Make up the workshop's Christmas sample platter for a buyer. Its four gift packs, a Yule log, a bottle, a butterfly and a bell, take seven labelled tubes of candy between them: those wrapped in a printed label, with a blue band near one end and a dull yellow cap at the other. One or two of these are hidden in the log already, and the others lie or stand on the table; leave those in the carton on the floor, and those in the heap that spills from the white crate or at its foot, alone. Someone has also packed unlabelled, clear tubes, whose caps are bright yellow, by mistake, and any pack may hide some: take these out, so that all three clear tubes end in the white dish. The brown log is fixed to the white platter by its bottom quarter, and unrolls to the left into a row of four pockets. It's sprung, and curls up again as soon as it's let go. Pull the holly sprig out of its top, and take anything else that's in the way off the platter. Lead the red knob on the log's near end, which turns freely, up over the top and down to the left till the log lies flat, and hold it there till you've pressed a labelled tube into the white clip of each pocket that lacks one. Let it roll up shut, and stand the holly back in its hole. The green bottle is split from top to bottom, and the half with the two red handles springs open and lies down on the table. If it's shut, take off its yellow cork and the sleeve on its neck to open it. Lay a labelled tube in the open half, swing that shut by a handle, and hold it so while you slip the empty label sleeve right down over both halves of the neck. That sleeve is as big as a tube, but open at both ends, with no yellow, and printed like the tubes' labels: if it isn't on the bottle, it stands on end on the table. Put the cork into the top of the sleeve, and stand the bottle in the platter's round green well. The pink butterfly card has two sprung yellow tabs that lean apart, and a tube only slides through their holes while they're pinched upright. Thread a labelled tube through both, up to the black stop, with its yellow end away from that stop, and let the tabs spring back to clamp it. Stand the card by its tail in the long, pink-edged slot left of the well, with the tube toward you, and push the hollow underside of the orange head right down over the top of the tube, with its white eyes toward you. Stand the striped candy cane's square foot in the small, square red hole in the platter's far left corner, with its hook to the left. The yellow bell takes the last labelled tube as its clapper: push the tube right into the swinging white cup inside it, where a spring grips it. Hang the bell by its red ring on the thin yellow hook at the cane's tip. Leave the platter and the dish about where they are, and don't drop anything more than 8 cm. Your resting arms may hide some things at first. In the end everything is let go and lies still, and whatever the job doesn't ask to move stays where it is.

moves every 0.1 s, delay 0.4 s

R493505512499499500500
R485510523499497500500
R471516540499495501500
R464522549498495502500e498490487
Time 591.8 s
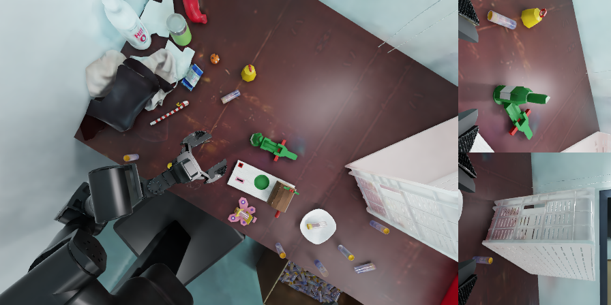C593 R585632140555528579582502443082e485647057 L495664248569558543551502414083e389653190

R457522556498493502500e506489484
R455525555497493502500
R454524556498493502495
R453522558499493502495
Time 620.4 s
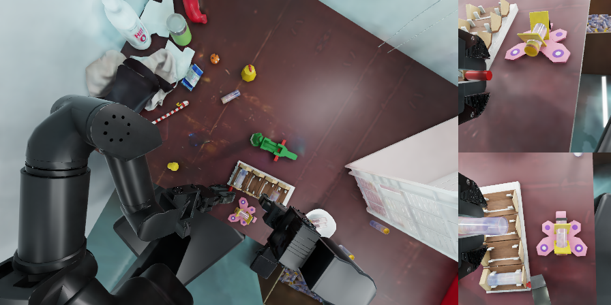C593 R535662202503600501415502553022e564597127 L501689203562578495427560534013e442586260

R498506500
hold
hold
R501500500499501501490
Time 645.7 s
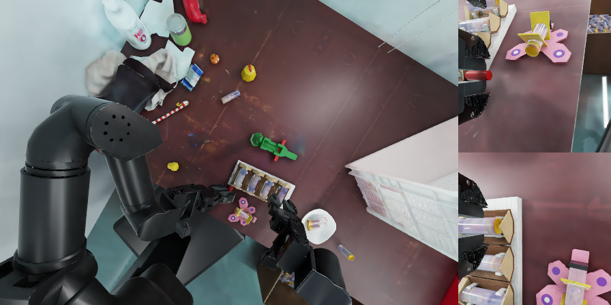C593 R547683198513596524409502542022e562616109 L501689203562578495428560535013e442586260

R501509499
R501509499
R501506499
R501505499
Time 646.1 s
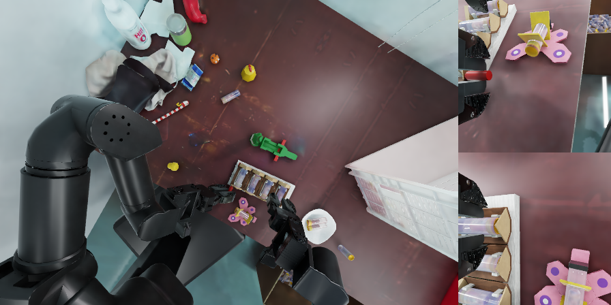C593 R547685199512596524409501541022e562617109 L501689203562578495428560535013e442586260

R501504499
R501504499
R501505499
R501505499
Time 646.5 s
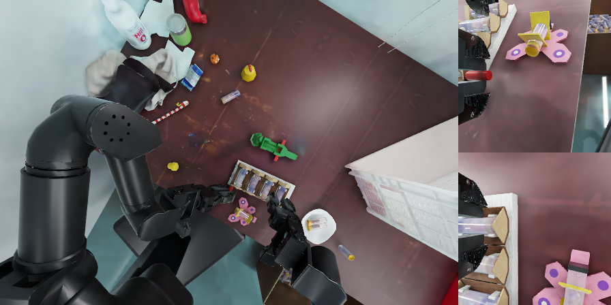C593 R547687199512596524409501541022e562618109 L501689203562578495428560535013e442586260

R501504499
R501504499
R501504499500501499514
R501504499500501499510
R499504498500500500507
R499502499
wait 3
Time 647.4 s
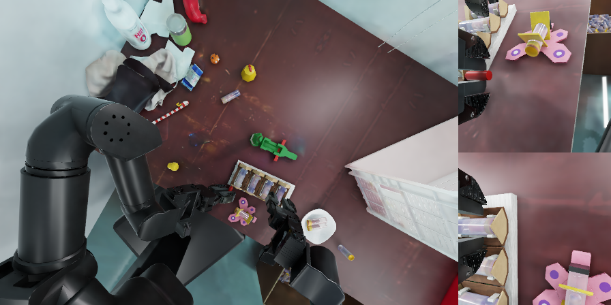C593 R547688199513596524409502542030e561619108 L501689203562578495428560535013e442586260

hold
R500500500
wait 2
R500490500
R500479500
R502471501
R503470502
R505469501
R508468500
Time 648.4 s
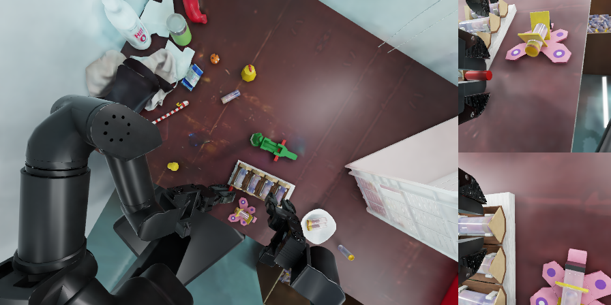C593 R546686198512596524409501542030e562618108 L501689203562578495428560535013e442586260

R528472492
R545478485
R561489480
R563498478
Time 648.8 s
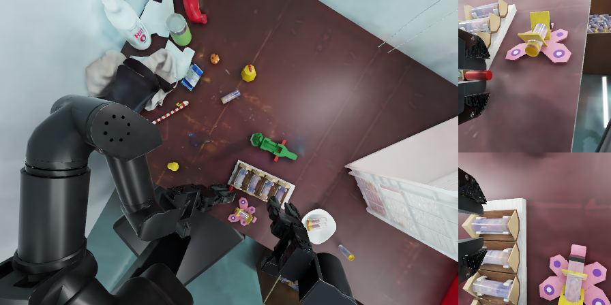C593 R547675198512596524409501542030e564613108 L501689203562578495428560535013e442586260

R563502476
R559501478
R545499485
R532497489
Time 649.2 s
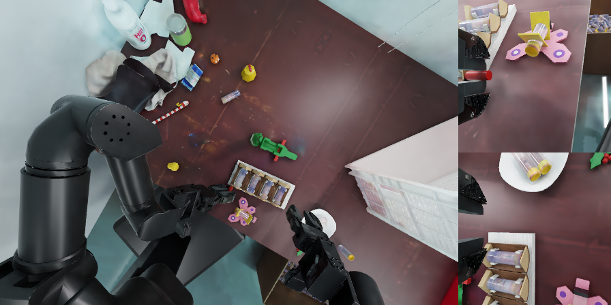C593 R564670191512596525408501540030e566607103 L501689203562578495428560535013e442586260

R515496496
R506496499
R501497501
R501497501
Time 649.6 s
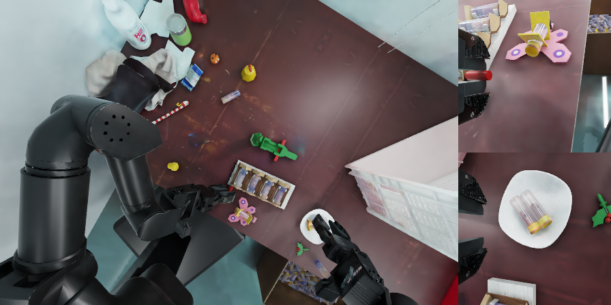C593 R584671184513596524409502541030e567605099 L501689203562578495428560535013e442586260

R501497501
R501497501
R502498501
hold
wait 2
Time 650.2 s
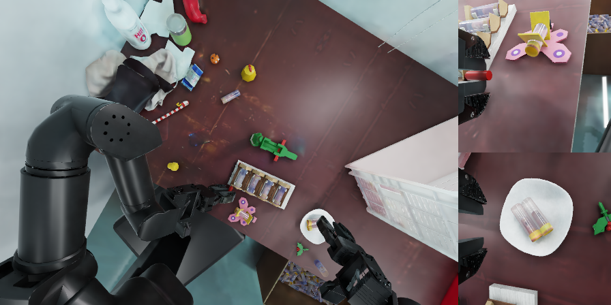C593 R587671183512596524409501541030e567604099 L501689203562578495428560535013e442586260

hold
L500493499
L500484499
L504473497
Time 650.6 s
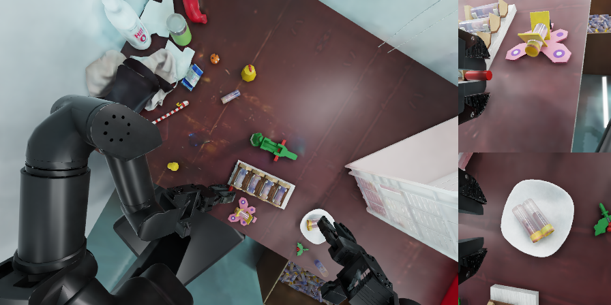C593 R587670183513596524409501542030e567604099 L501689203562578495428560535013e442585260

L509466496
L515462494
L520460492
L526461489
L530463487
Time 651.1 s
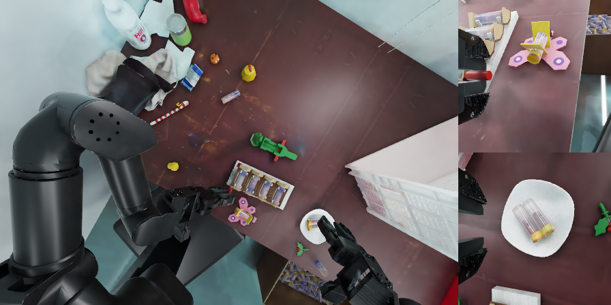C593 R587670183513596524409502542030e567604099 L501683202561579495426558534013e440581260

L534467484500500497490
L536471483499500497490
L539478482499501497490
L540482481499501497490
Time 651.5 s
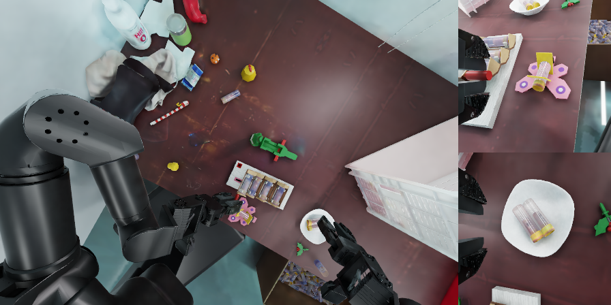C593 R587670183513596524409502542030e567604099 L508670199560580495426557534013e440575260

L541489480500500497490
L541494480
L539502481
L538507482499501498490
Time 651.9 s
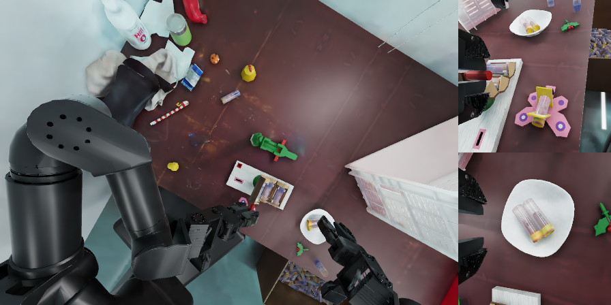C593 R587670183513596524409501542030e567604099 L521662194560580495426558534013e447576257

L534515484
L532520485499500498490
L526527488
L521532491
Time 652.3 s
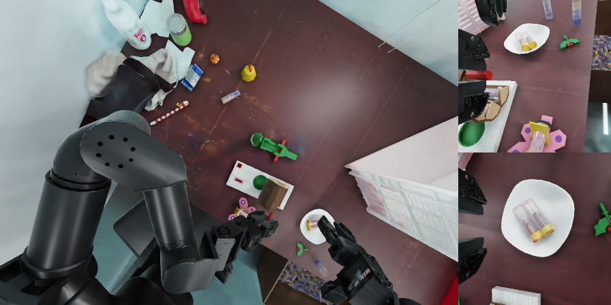C593 R587670183513596524409501542030e567604099 L534662187561579496427559534013e460579252

L511536496500500498490
L505537499
L497531502
L494523504
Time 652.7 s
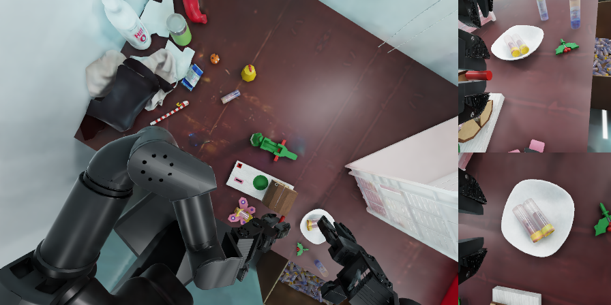C593 R587670183513596524409501542030e567604099 L547672181562578494428560534013e469588246

L497510503e494512503
L501501501e495507503
hold
hold
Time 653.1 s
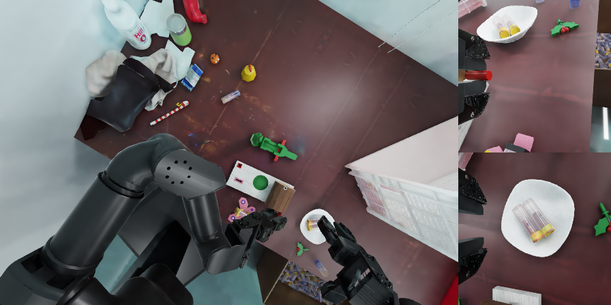C593 R587670183513596524409501542030e567604099 L547686181563578494428561534013e471596243

hold
hold
hold
hold
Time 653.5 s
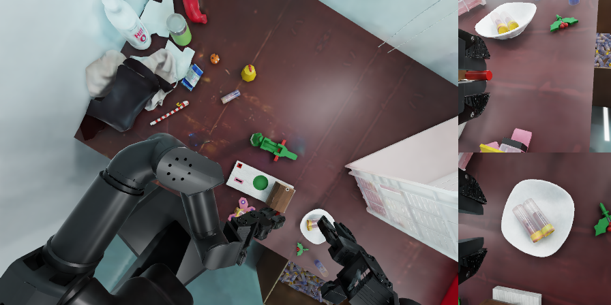C593 R587670183513596524409501542030e567604099 L547688181564577494429561534013e470599244

L501500502499500500519
L501500502499500500519
L501499502500499499517
L503497502501499499508
L502498499
L501498500
L501498501
L501499501
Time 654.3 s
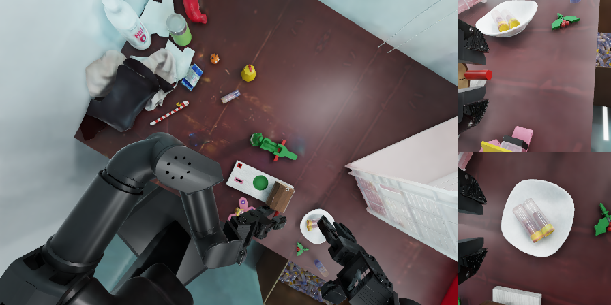C593 R587670183513596524409501542030e567604099 L546688182563577494428561534030e470599244

R496502493501508499500
R492505487502515497500
R481513471501522496500
R471514463502527496500
R465514458503529495512 L493491501
R461512458504529495512 L486482502
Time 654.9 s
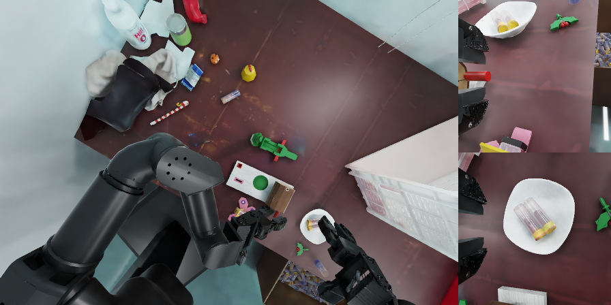C593 R587669182516595525413502549030e567605094 L547688181563577494429561534031e470599244

R460513458504527496526 L482478502e489491511
R462513459504527496521 L482477502e489491510
R465519457503530496526 L479477504
R464526455503532497518 L477475506
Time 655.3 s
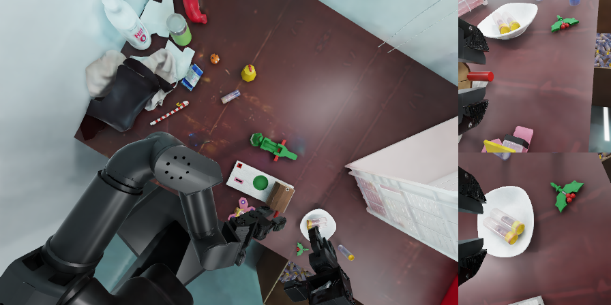C593 R579674168534592519441505581035e561609074 L545686182564577494429561534031e469598245

R475530467502524499512 L471480527
R487531480501515501506 L464486546
R498519489500507500500 L464494560
R497509494 L466497560
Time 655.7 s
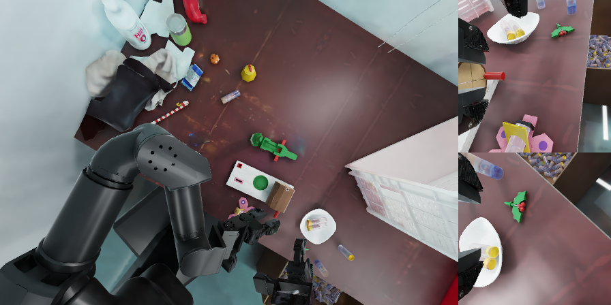C593 R569678151549587507482502598063e554613063 L537676183564577494429562534031e463593250

R498502498 L473499549
R499501498 L480498535
R499501498 L490499517
R499501499 L497500507
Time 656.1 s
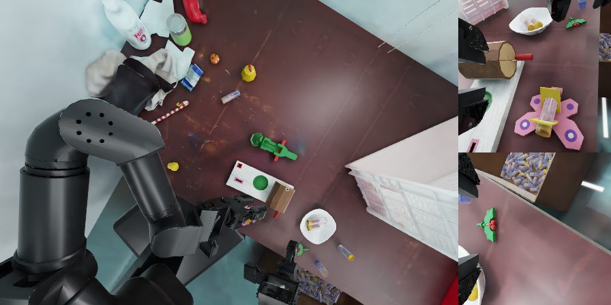C593 R565687145551586500500500600072e550620062 L524671200564577493429562534031e442582259

hold
hold
hold
R505511499
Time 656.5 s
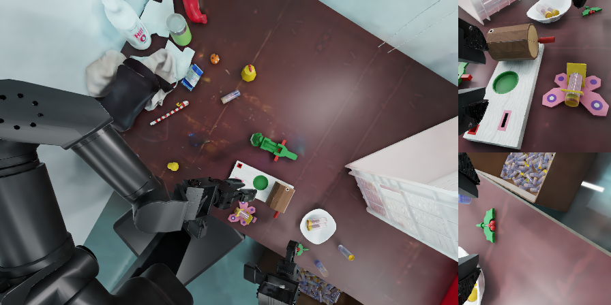C593 R565687144551586500501500600072e550620062 L517670211564577494429561534031e425576262

R511520499500501500500
R513524497
R513522498
R508513498
R503504499
R500501501500500500477
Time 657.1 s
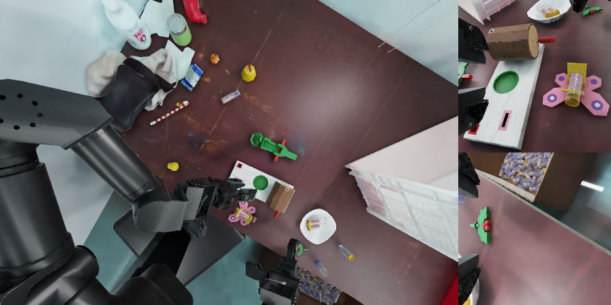C593 R568692144550586500501500600072e549620062 L517670211564577494429561534031e425576262

R500500500500500500477
R500500500500500500481
R500500500500500500491
R500501500500500500495
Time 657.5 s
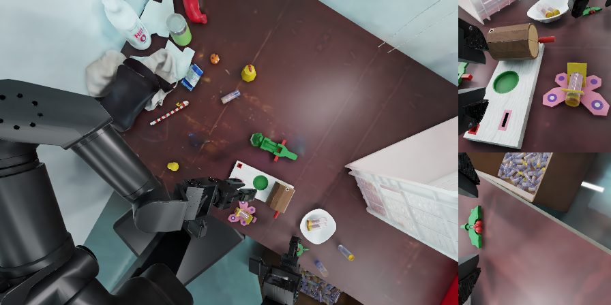C593 R570696144550586499502500600072e549621062 L517671212564577494429561534031e425576262

R500501500500500500495
R500501500500500500495
R500501500500500500505
hold
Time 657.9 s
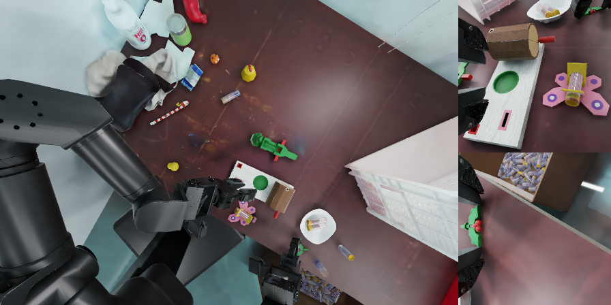C593 R570696144550586499502500600054e549621062 L517671212564577494429561534031e425576262

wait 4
R500489501
R500477501501501501500
R498460514506505509500
R496452526511509517500
R497448545517513523500
R494453556519516528500
R494457564520518529500
R494462565519518529500
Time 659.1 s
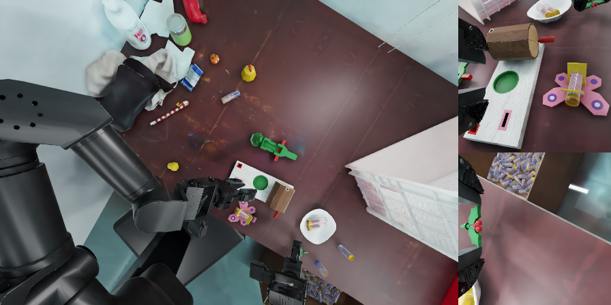C593 R567688146539592499507498600054e551618063 L517671212564577494429561534031e425576262

R493466564519518530500
R493468563519519531500
R492471561518519532500e495523532
R490474560518518533500e490526532
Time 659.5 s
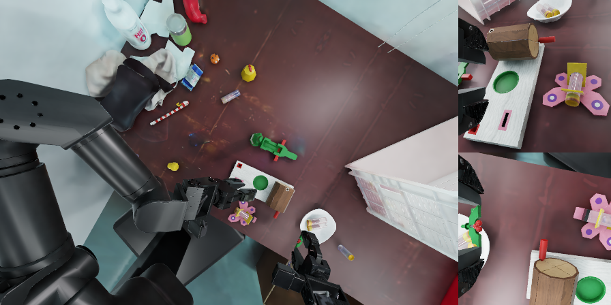C593 R561671168498598519534483593054e555619071 L517671212564577494429561534031e425576262

R493484555517517531500
R493494550517517531500
R496510531512513523500
R499520515507508515500
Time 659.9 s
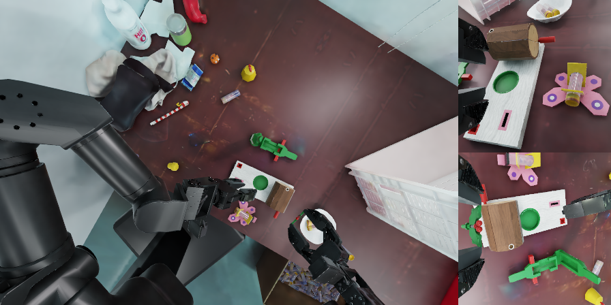C593 R555659194463580547564484576054e553629085 L517671212564577494429561534031e425576262

R501514505503504507500
R501505501
R502498500
R501498500
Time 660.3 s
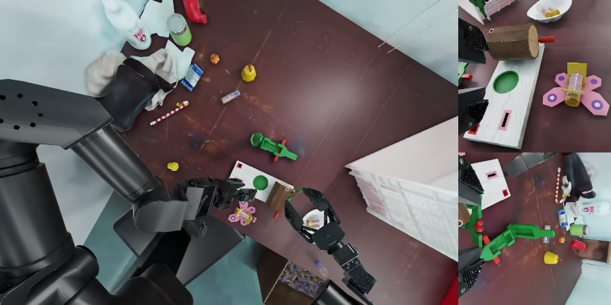C593 R551657211450553568580497560054e545641093 L517671212564577494429561534031e425576262

hold
hold
hold
hold
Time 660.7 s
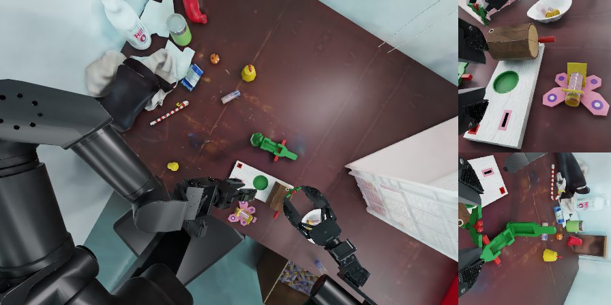C593 R551661212450549571582500558054e542643093 L517671212564577494429561534031e425576262

hold
R498501499
R496502498500500501500
R497502497
R499501498
R500501499
R500504500
R500506500
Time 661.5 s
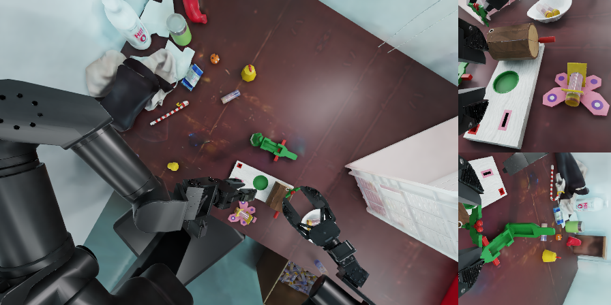C593 R550661211449548572582501558054e541644093 L517671212564577494429561534031e425576262

R501507500
R500507500
R500508500
R499507500
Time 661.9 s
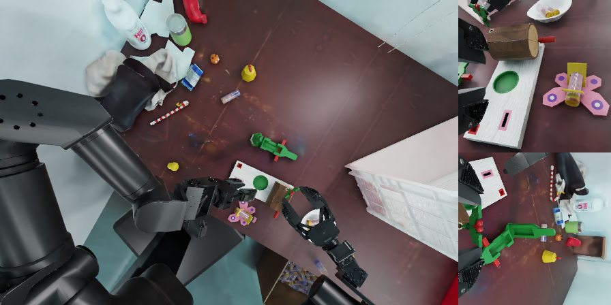C593 R550661211449548572582500558054e541644093 L517671212564577494429561534031e425576262

R499507500
R500508499
R500507499
R501508500
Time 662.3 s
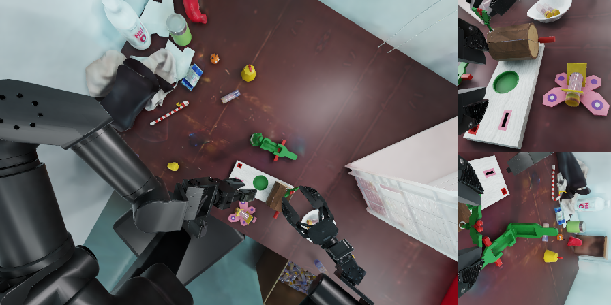C593 R550663211449548572582500558054e540644092 L517671212564577494429561534031e425576262

R501508500
R501508500
R501505500
R501503500
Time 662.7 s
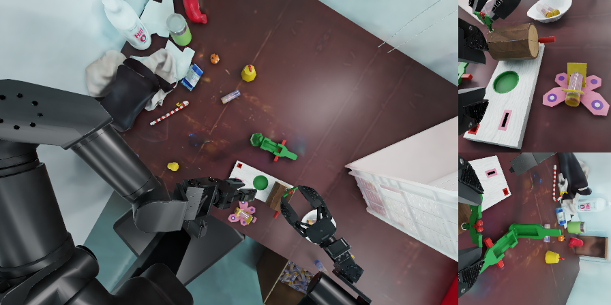C593 R550665211449548572582500558054e540645092 L517671212564577494429561534031e425576262

R501502500
R501502500
R501502500
hold
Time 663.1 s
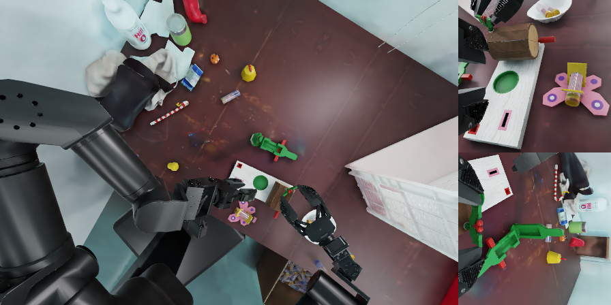C593 R550667211449548572582501558054e539645092 L517671212564577494429561534031e425576262

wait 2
R500501500500500500515 L499500506496492500500
R500501500500500500515 L498501512493485501500
R500500499500500500512 L496501525489476502500
R498499499500499500506 L495501535486469502500
R498499500 L494500545485465502500
R499499500 L494499547485465502500
R503491494 L495497552485465502500
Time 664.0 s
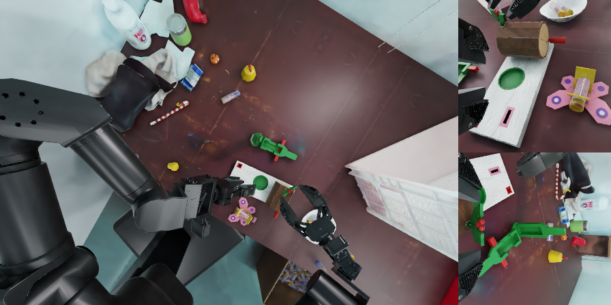C593 R551668211450548572582501557065e539645092 L516671216563578499424562518031e422580262

R507484489 L495497552485465502500
R512479486 L495496554485464502500
R511479486 L494496553485464502500
R510476490 L494496554485464502505
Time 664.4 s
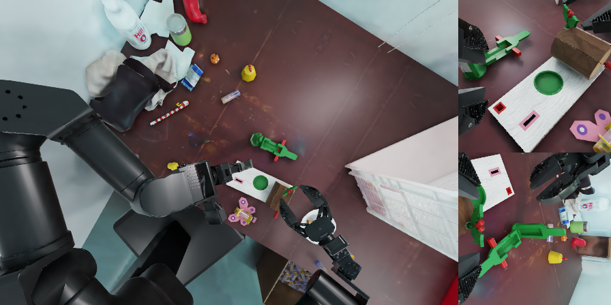C593 R550667211449548571582501558069e540645092 L513672234557582511425557467031e413589262

R507474494 L494497554485464503505
R503474502 L494498553485465503506
R499476508 L494499552485465502500
R498485507 L493503551485464502500
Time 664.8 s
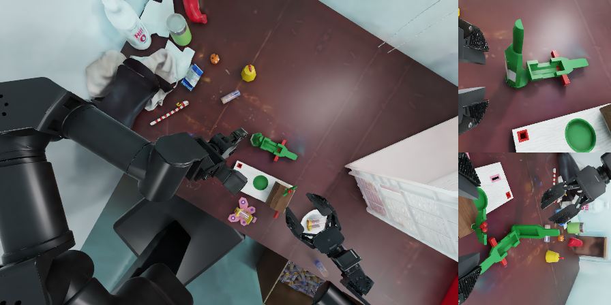C593 R554660205449548571581501558069e542643089 L509672255545587519451542423032e411593261

R498494503 L493507549485464503500
L494514543485466503500
L495520538486468502500
L496524524490476501500
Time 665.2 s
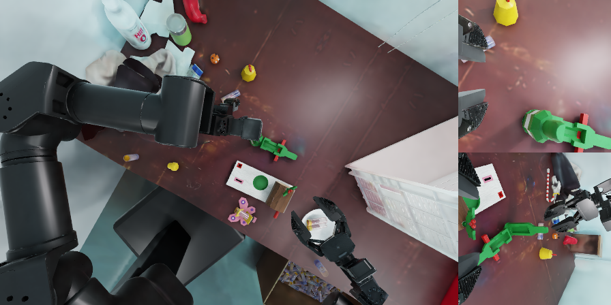C593 R555651206449548571582501558069e545640090 L506672276531593520496522403037e416595262

L498524513493484501500
L499515503496493501500
L499505501
hold
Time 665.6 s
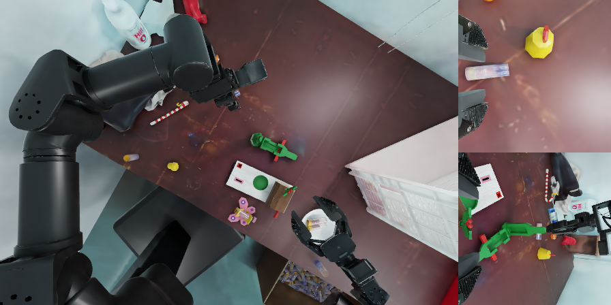C593 R555650206449548571582501558069e545640091 L503678291521597513536505407038e424597262

hold
L501510499
L502521498499501500500
L499527497
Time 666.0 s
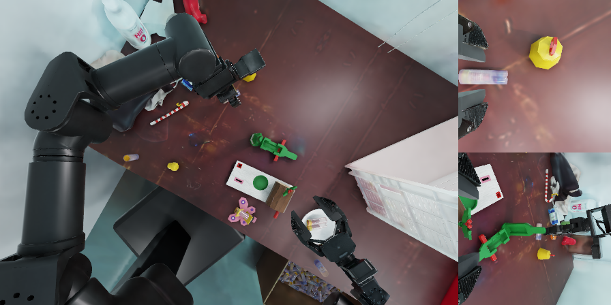C593 R555650206449548571582501558069e545640091 L502684295518598511549500413038e428599261

L498525499
L499515500
L499506500
L500500500500500500473
L500500500500500500473
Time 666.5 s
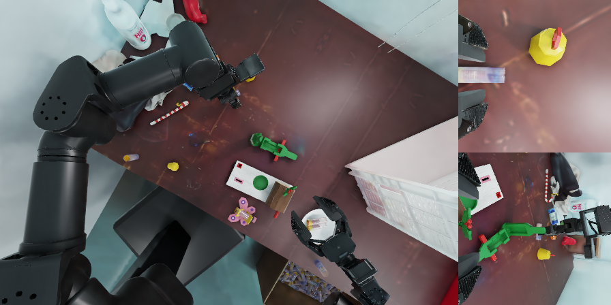C593 R555650206449548571582501558069e545640091 L503691294519598510548499412038e429602260

L500500500500500500478
L500500500500500500490
L500500500500500500490
L500500500500500500490
